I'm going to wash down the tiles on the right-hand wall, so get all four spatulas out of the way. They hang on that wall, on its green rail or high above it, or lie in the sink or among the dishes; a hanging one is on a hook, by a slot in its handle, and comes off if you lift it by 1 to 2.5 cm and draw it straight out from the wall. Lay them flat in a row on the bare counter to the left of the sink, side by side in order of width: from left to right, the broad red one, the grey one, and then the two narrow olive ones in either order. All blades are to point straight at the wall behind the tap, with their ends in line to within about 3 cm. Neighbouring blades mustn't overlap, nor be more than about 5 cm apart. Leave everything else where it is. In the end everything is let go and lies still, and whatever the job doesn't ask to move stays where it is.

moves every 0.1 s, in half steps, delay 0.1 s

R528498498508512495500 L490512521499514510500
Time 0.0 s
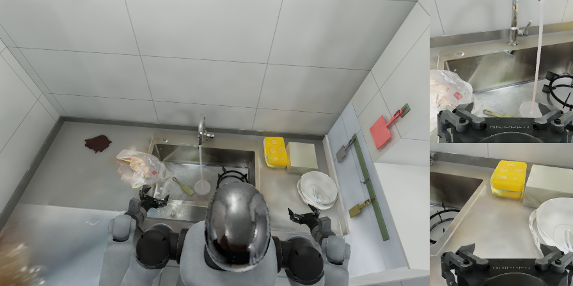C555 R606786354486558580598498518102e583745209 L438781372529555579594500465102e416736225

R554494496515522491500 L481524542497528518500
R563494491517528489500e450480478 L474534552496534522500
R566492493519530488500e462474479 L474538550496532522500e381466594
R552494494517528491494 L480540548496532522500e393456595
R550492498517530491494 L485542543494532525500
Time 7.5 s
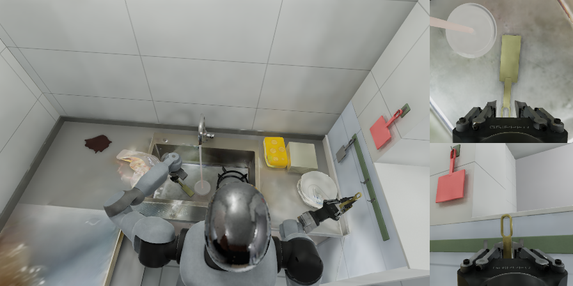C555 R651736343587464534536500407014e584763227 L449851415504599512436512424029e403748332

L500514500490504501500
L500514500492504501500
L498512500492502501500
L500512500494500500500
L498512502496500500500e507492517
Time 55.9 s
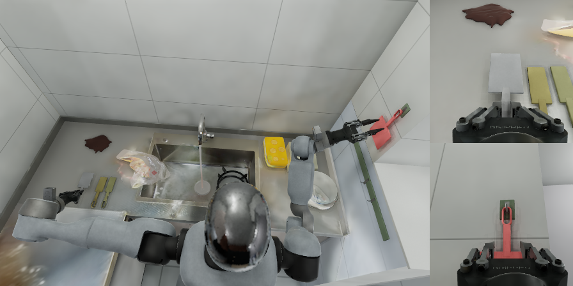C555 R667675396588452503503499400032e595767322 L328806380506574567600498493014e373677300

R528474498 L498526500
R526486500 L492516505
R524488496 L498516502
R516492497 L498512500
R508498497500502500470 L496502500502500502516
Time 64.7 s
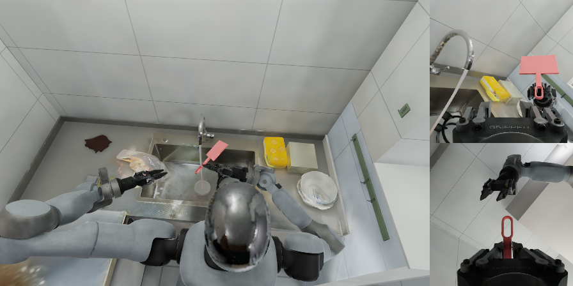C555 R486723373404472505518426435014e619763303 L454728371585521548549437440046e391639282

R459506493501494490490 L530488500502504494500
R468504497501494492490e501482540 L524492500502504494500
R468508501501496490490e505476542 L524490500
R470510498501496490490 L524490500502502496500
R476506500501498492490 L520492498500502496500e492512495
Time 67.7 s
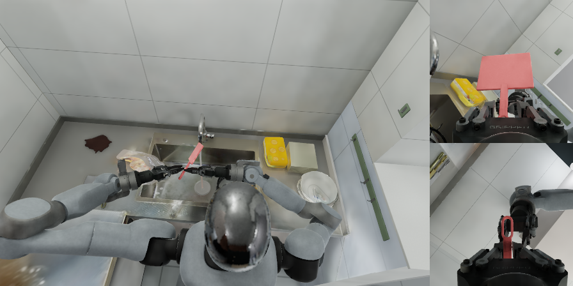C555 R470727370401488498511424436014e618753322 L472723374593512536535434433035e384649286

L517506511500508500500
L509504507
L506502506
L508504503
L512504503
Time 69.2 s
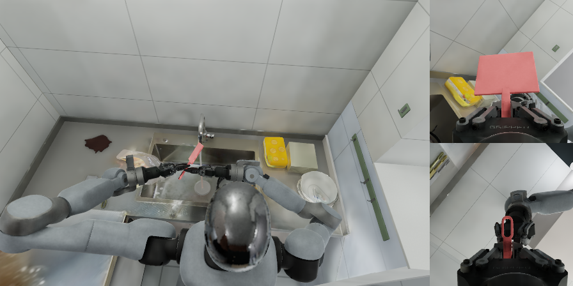C555 R470727370401488498511424436014e618753322 L477724376594512533532434432015e380655290

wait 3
R500500500500500500533
R500500498500500500533
R500500498500500500527
R498502498500500500509
hold
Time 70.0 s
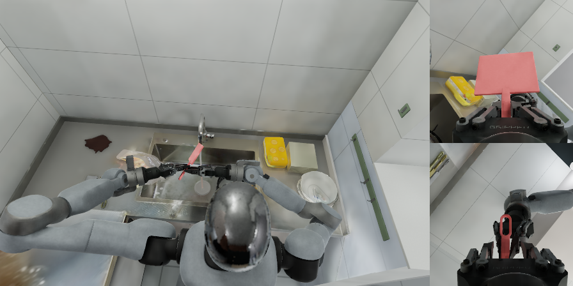C555 R470727370401488498511424436044e619753322 L477725376594512533532434432015e380655290

hold
hold
hold
R530504498498498498511 L470498500500498502490
R560504499498498498511 L442500501500496504490
R575502504500502500507 L426506506499494508490
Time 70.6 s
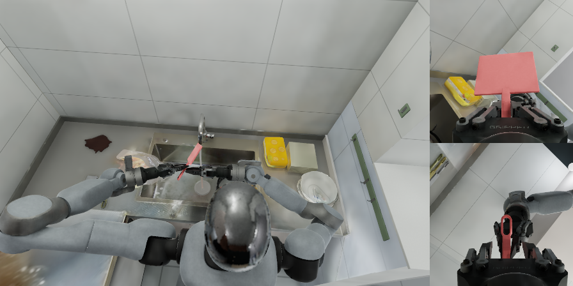C555 R473727370401488497511424436051e621752321 L474724375594512533532434432015e381653289

R574494498500502500534 L428518506499492510490
R574490494500500500532e558454467 L428528506499492512490
R574484494502500500523e556448470 L430534504499492514490
R554490498502500498521 L428534504499490514490
R538492497500500498515 L428534502497490514490
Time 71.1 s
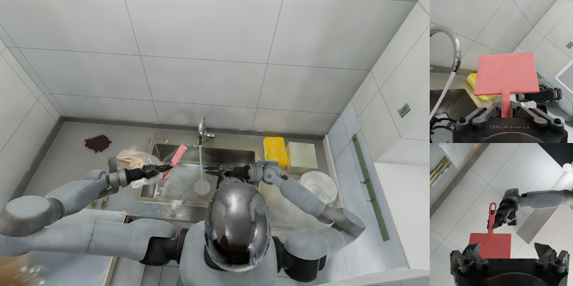C555 R491726369401488497511424436089e634743312 L457729377590521539542437435015e384648287

R532490497500500500510 L430534502497490514490
R520492498 L428534504499490514490
R508496499e512478501 L428536502499492514490
R502498498e511478507 L428534502499492514490
L428532502499490512490
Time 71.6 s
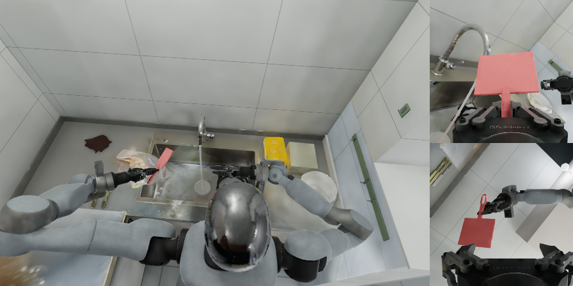C555 R496725369401488498511424436101e638738310 L438738378583532546555442440015e386645287

L428532500499490512490
L428534500497492514490
L428534502497492514490
L428532502499490514490
Re506484506 L430534502499490514490
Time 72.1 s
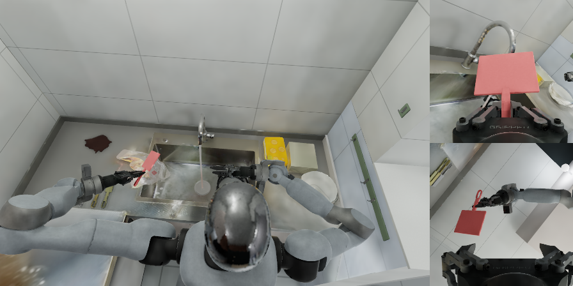C555 R496725369401488498511424436101e638737310 L423745378576540551565448444015e386645288

Re506482506 L430534500497492514490
L428534502497492514490e492512499
L426534502499490514490e492514499
L428532502499490512490
L428534500499490512490
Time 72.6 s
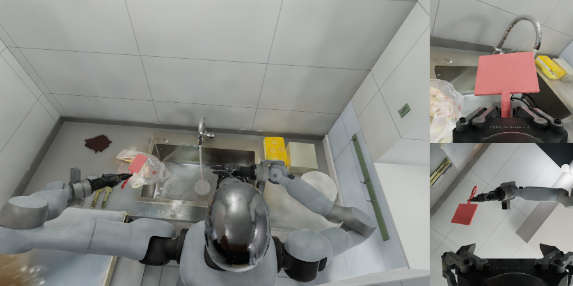C555 R496724369401488497511424436101e639735311 L404754379566549557575455451015e385648288

L426534500499490514490
L428534500497492514490
L428534502497492514490
Re504486506 L426534500499490514490
Re506486506 L426534498499490514490
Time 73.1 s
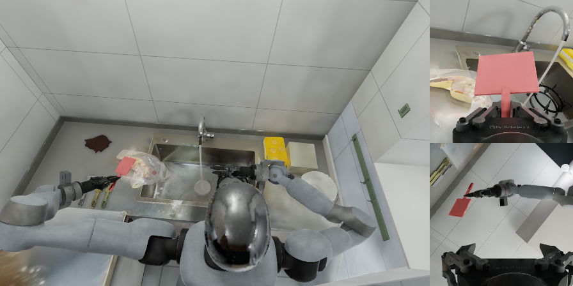C555 R496724369401488497511424436101e639735311 L389761380557555561582463457015e383650290

L428534498497490512490
L428532500499492512490
L426532500499492514490
L426532500497490514490
L428530500497490514490
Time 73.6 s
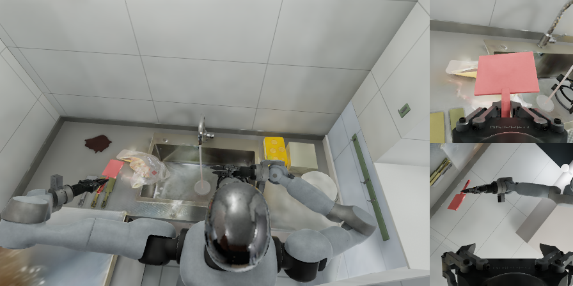C555 R496724369401488497511424436101e640733312 L370770380545562564589473464015e380655292

L428532498499492514490
L426532498499492514490
L426532498497490514490
L426530498497490514490
L426532498499492514490
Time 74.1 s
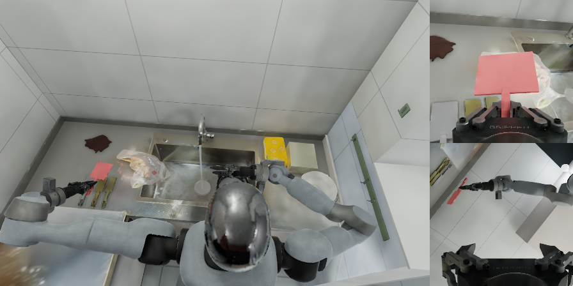C555 R496724369401488497511424436101e640733312 L353778381532567567594482472015e378661295

L426532498499492514490
Re504490504 L426532498497490514490
Re504488504 L426530498497490514490
L428530498497492514490
L426530498499492514490
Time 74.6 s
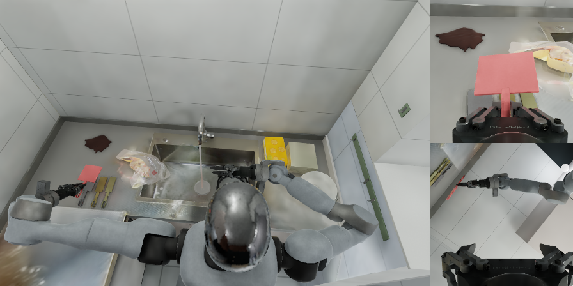C555 R496724369401488497511424436101e640732312 L335786381520571568598493479015e375669297

L424528500499490514490
L424528500499490514490
L426528498497492514490
L426528500497492514490
L428522502499492512490
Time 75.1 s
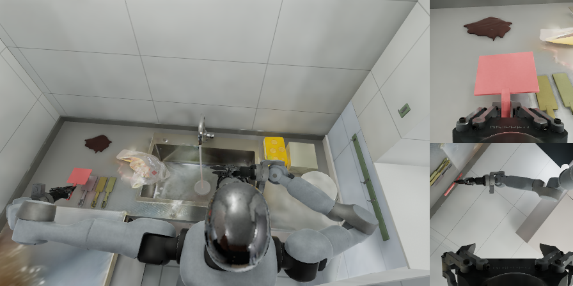C555 R496724369401488497511424436101e640732312 L318794382507573568599503486015e373678299

L452512500501494508490
L460508499499494508490
L460510499499494508490
L462514499499496508490
L468510497498496506490
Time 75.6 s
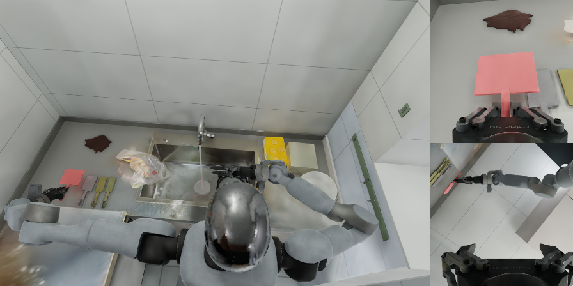C555 R496724369401488497511424436101e640732312 L308798382500573568599509491015e372684300

L472504498500496506490
L476504500
L482506499
L484504499498498504490
L482500499
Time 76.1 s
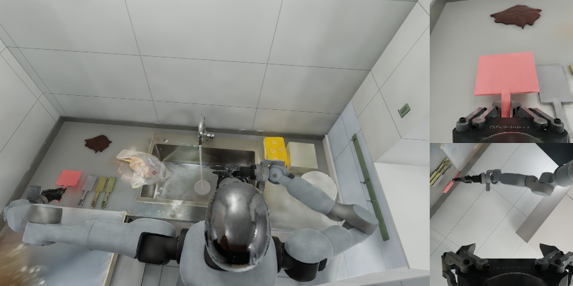C555 R496724369401488497511424436101e640732312 L304800382496573568599512493015e371689300

L484500501
L486500499
L490500499
L492498499500498504490
L496498498
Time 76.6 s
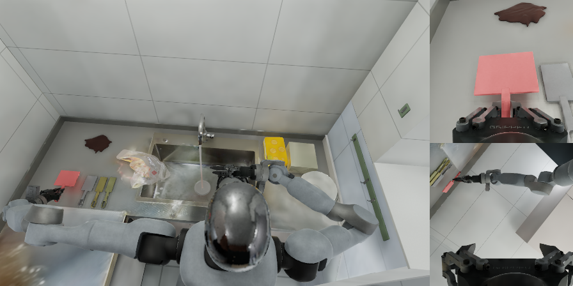C555 R496724369401488497511424436101e640732312 L301801382494573568599513494015e371690301

L500500498
L496498498
L494498498
L496498498
hold
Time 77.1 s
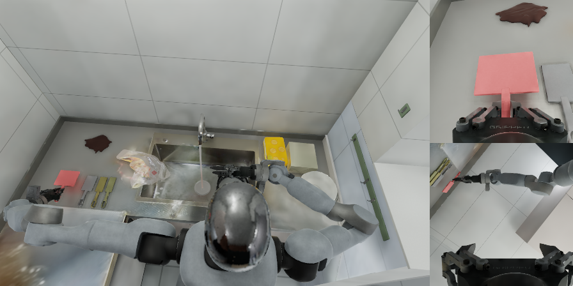C555 R496724369401488497511424436101e640732312 L302801382494573568599514494015e371690301

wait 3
L500522500
L502546500500502498490
L504550502
L498534504
L491514507
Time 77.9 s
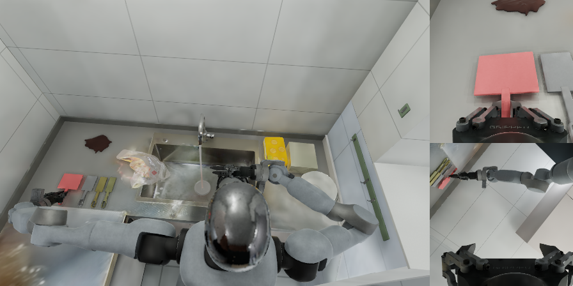C555 R496724369401488497511424436101e640732312 L302809381495574567599513493015e371697301

L498512504
L500506504500500500516
L500500504500500500516
L500498504502500500514
hold
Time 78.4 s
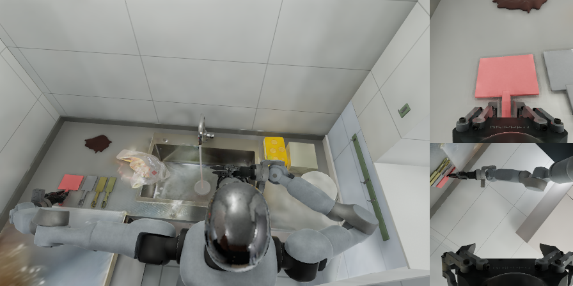C555 R496724369401488497511424436101e640732312 L301811382495573568599513493029e371698301

hold
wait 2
L503472490
L506442477
L518422450498502502527
L539428431498502500527
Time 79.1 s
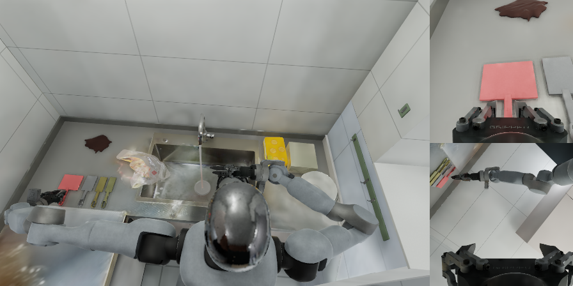C555 R496724369401488497511424436101e640732312 L301799378494572569599515493036e372687301

L554436418496500496540
L556436417498500496527
L554432420498500496540e534400501
L554432418498500496528e538408495
L534462447498500498518
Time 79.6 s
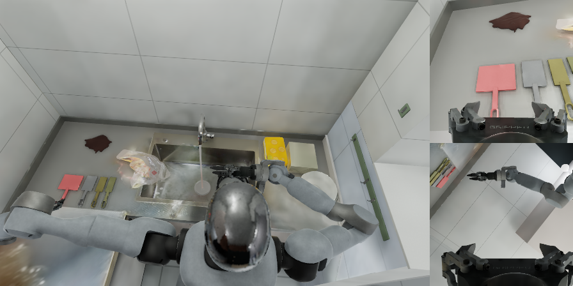C555 R496724369401488497511424436101e640732312 L311781361494573568599515493090e378662300

L516492479500500498505
L512504499
L504500500
hold
hold
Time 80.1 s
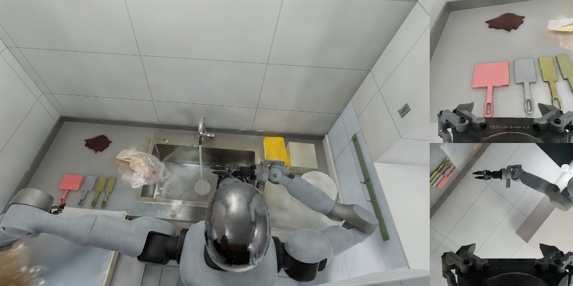C555 R496724369401488497511424436101e640732312 L314778356495573568599514492101e380656299

hold
hold
hold
hold
hold
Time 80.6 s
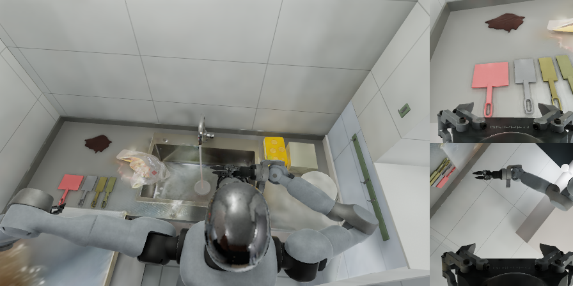C555 R496724369401488497511424436101e640732312 L314778356495573568599514492101e380656299

hold
hold
hold
hold
hold
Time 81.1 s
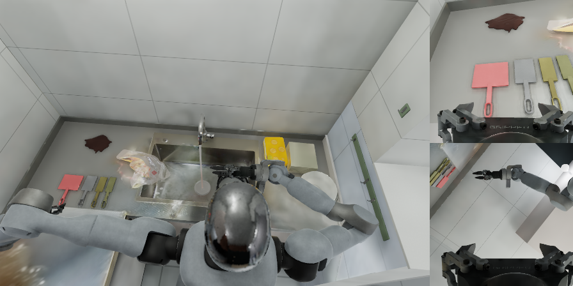C555 R496724369401488497511424436101e640732312 L314778356495573568599514492101e380656299

done
